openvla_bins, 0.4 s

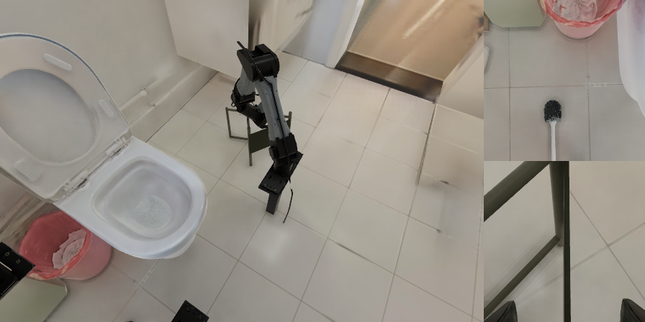R 127 -188 1199, 67 23 71, 45 63 -63, 52. L -433 223 433, -39 30 87, 53 -70 48, 98. Camera 1166, 0 -55 -84

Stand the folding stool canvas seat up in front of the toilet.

128 128 129 128 128 128 135 128 128 128 128 128 128 255
